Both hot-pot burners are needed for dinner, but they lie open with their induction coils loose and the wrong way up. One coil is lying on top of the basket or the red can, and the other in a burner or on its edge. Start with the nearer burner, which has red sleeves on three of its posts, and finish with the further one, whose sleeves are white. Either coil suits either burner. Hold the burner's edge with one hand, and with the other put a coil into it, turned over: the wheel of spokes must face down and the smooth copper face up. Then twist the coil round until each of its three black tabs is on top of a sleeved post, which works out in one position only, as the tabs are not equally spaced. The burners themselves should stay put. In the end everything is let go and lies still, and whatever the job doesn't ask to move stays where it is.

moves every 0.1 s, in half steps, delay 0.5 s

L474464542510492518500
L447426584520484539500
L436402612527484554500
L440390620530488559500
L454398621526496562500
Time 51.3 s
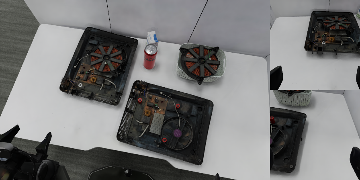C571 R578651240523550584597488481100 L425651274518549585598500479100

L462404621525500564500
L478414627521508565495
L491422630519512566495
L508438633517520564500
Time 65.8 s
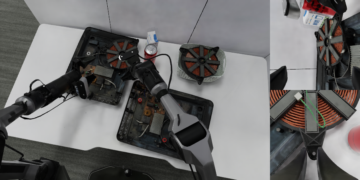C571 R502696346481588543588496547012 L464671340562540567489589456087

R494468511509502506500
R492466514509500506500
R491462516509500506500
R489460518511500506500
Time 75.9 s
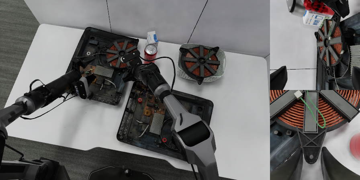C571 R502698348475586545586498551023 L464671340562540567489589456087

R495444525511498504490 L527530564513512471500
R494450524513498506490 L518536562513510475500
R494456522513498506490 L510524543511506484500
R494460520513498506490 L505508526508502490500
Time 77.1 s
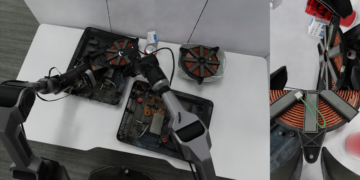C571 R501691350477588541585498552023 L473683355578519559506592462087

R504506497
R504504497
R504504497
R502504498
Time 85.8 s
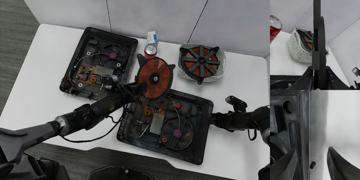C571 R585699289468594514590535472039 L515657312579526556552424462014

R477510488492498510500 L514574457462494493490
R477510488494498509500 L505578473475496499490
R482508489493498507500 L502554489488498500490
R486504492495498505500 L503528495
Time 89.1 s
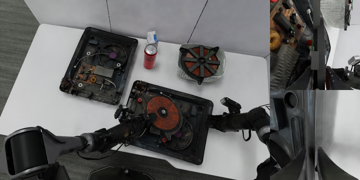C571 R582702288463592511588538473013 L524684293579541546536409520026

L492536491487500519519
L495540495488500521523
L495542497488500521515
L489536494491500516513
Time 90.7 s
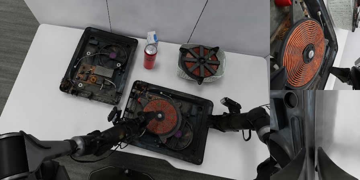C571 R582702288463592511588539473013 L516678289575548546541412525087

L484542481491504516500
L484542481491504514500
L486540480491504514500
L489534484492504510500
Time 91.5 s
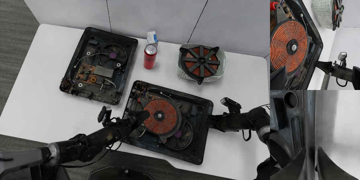C571 R582702288463592511588539473012 L511668286576546546540411523087

hold
hold
R500500500500500500515
R500500500500500500515
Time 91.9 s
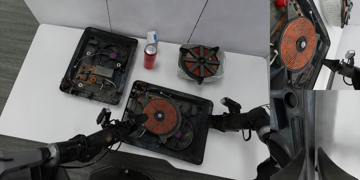C571 R582702288463592511588539473012 L510671284575550544543414525087

R500478492498498500521
R501452485498494502512
R520432510516494489509
R540420537534492475500
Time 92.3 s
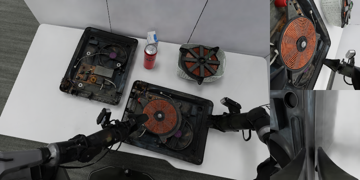C571 R582702288463592510588539473014 L510671284575550544544414525087

R536424558551482459500
R525432566561472449500
R513440569564464443500
R502448563560460441500
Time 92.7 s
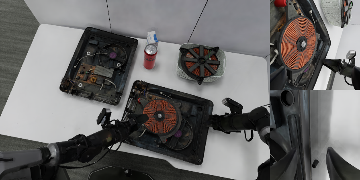C571 R583700287464593510588537472038 L510671284575550544544414525087

R497452560556460440500
R495454560553460439500
R491458557549460436500
R486462556546460432500
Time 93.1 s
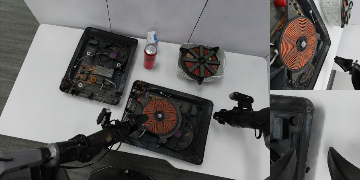C571 R590689295482593531597523488040 L510671284575550544544414525087

R480468553544460430500
R475472552541458427500
R466478545536458424500
R461486538532462423500
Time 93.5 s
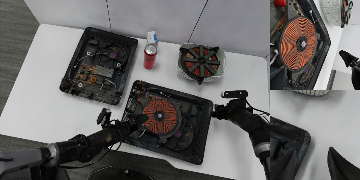C571 R590684305502583556599491511040 L510671284575550544544414525087

R456484527532466423500
R453478519532466423500
R447476510532468423500
R442476503530470425500
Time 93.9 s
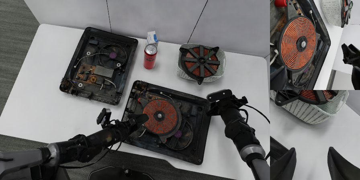C571 R588680314515564575583450526040 L510671284575550544544414525087

R445488500522474437500
R453500499516478448500
R469520506508486468500
R480534512503490483500
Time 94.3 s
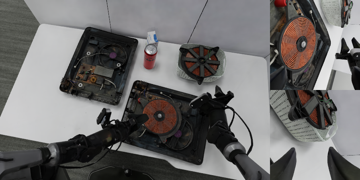C571 R581679319521543588548417530040 L510671284575550544544414525087

R489524508501494494500
R493506505
R495490505
R497486505506500499500
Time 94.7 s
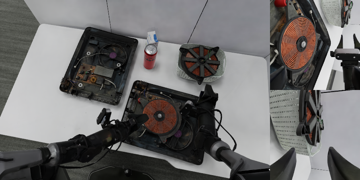C571 R574680320519526595511404524040 L510671284575550544544414525087

R499486504
R498486502
R498490502
R498492502
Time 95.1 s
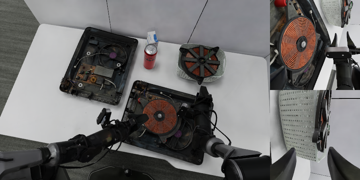C571 R572684321516527595507404527040 L510671284575550544544414525087

R498494500
R498496500
hold
hold
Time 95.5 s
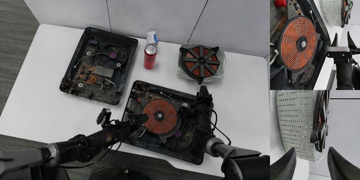C571 R572684321517526595507403525040 L510671284575550544544414525087

hold
R501504514
R503508526498502500500
R505512536
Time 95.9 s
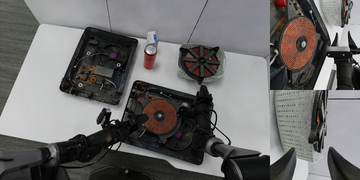C571 R572683321517525595507403525040 L510671284575550544544414525087

R505520538
R505526538494502501500
R509528537494502501500
R510524533
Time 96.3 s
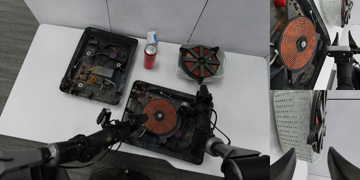C571 R572682323517524596507403523040 L510671284575550544544414525087

R510520529
R507518517
R505518507
R506514501494500501500
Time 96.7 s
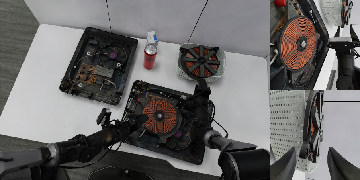C571 R572683330517522596507403522040 L510671284575550544544414525087

R506510499494500501500
R504496499494500501485
R502482502496500501485
R503470504498500500479
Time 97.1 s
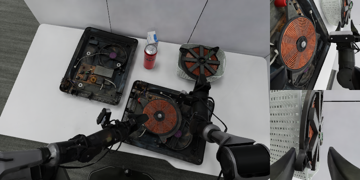C571 R572683334518522596507403521040 L510671284575550544544414525087

R505460505500500500486
R507452507504502499481
R507450507506502499487
R507462505506502501500
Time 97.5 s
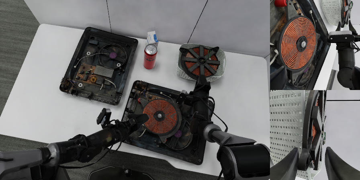C571 R573684334518525595508403524030 L510671284575550544544414525087

R506486499
R506486501
R506486501
R506486501
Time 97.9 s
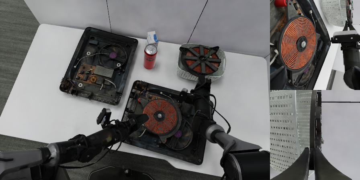C571 R573678335517525595506403524003 L510671284575550544544414525087

R506486501
R504488501
R502490502
R502492502
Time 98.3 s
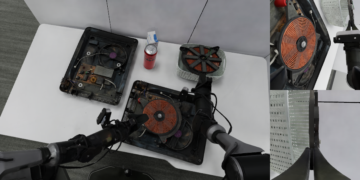C571 R573678335517526595506403525004 L510671284575550544544414525087

R502492502
R500492502
R500494502
R500494502
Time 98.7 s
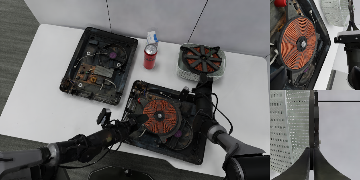C571 R573677335517526595508403525004 L510671284575550544544414525087

R498494502
R500494502
R500494502
R498494502
R500496502
R500496502
R500496502
R500496500
R500496500
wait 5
R493478495494498503498
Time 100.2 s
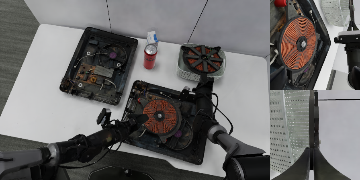C571 R573677335518526595508403525004 L510671284575550544544414525087

R486458489491494506498
R466442480483486518498
R448438473479480527498
R434434456471476538498
R429432440466476545498
R441432416462482544498
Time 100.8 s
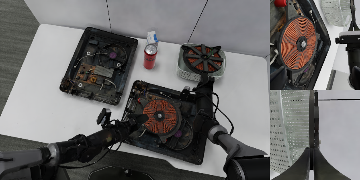C571 R573675334517526595509403525004 L510671284575550544544414525087

R458436398457490539498
R486448389454502535498 L489482516504492491500
R508460386451514532498 L476464531509486482500
R531476396447528531498 L452448544510476469489
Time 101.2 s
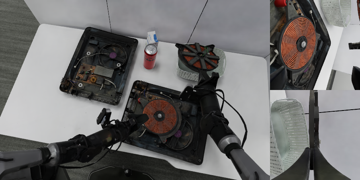C571 R564660328501538593524410536004 L510671284575550544544414525087

R539486405445536533498 L435436551513472461489
R545494426446542537498 L424432547512472455486
R543500441444544539498 L422430540511474453491
R526506468448542547498 L422430527509478451488
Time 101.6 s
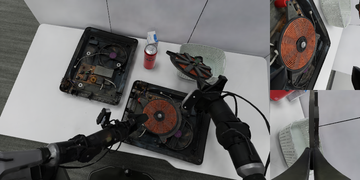C571 R560647312490554583540425553004 L508670286575548546541412525087

R508514490450540557498 L420430520509482451492
R478526510454534566498 L422432507509486449488
R455530519459528571498 L422434499510488449491
R425526521464520578498 L438454494505492460492
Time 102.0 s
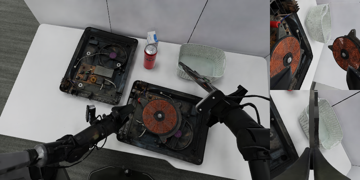C571 R567642301495570571561446558004 L499663293574532559521405525071

R404522521469516581498 L450474493501496471500
R380514513472512587498 L472488493499498484500
R363508508472512589498 L487492494500500492500
R355504498469512592498 L494490499
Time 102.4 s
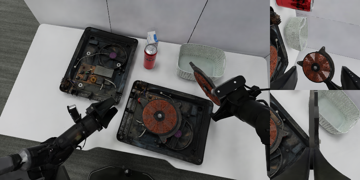C571 R569641301487581557585479548004 L486653296573510568493403522056

R352504494465512592498 L496490501
R362502490461514591498 L498492498
R372498490458516590498 L496492499
R386496492454518588498 L496494499
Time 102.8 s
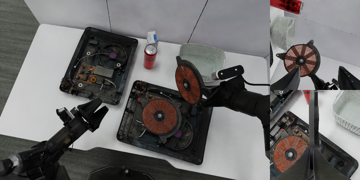C571 R554642306457574552590527536004 L479650295572500570479405522050

R396494492452520587498 L498496500
R410500489447520584498
R418504485444518580498
R442506483458506557498
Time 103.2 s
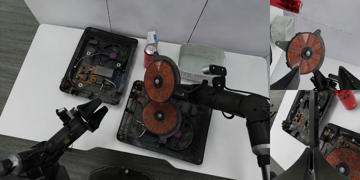C571 R534641307433555550570569518004 L478649295572499570478405521050

R460504483476498535498
R472500481487490519498
R474500481492488514498
R475500478494486511498
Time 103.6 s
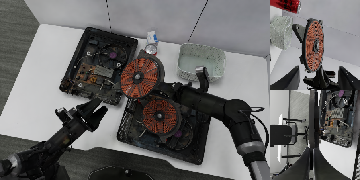C571 R522640309423536553537592489004 L478649295572498570477405521050

R473500479494486511498
R475500478496486509498
R480498479497486507498
R487496484499490504498
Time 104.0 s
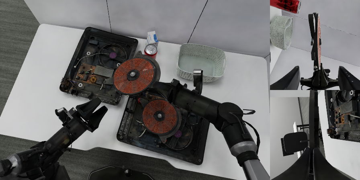C571 R520641309423533554526595481004 L478649295572498570477405521050

R492498489499494504498
R497498496
hold
hold
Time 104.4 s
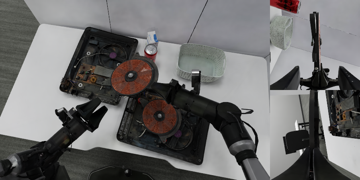C571 R518641308420531551524595479004 L478649295572498570477405521050

hold
hold
L522502520498498500495
L546506540498496500495
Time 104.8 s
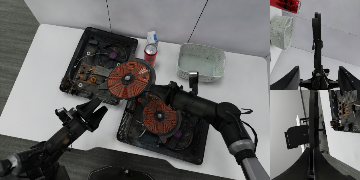C571 R517641306418530549522595479004 L478649295572498570477405521050

L561500551500496498494
L566498554
L550492545502498498495
L538490537
L523494522
L512498512
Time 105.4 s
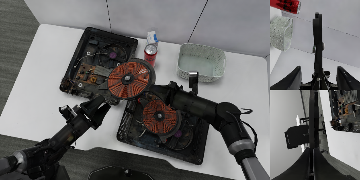C571 R517641306418530549522595479004 L484650300571500571478405521044

L507504505498500500460
L505504503498500500460
L505502503498500500475
L504500501500500500486
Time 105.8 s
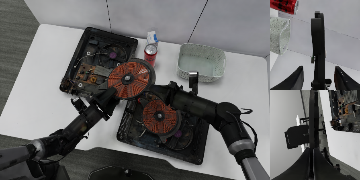C571 R517641306418530549522595479004 L490648306570498572476405520040

L504502501500500500486
L504502501500500500486
hold
hold
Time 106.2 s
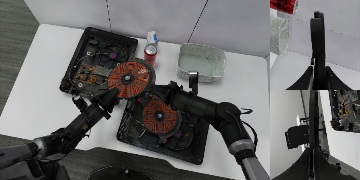C571 R517641307418530549522595479004 L490649306570498572476405520014

hold
hold
R498502498500500498520 L500498500
R500504498500500498520 L500494500
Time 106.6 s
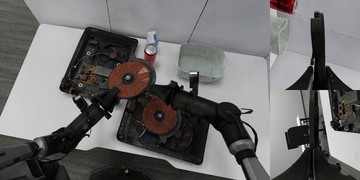C571 R517641307418530549522595479004 L491649307570498572476405520014

R507498484500496498528 L500492500
R517492472502492498515 L498484500
R548486456500494498514 L494490503504498497490
R577486446499496496508 L493494507500496498490
R559514476484492483505 L470510553501474514490
R524546510472486469500 L445520596504452530490
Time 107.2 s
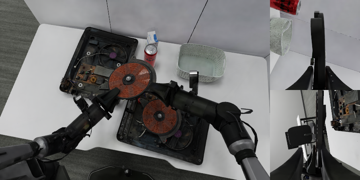C571 R517640306418529549522595479030 L491651307570501571478405523014

R484572542463482456500 L424522623503440538490
R461584561462480450500 L414518625502440540490
R448590569465484448500 L413522609495446540490
R447592575471490445500 L417526596490452541490
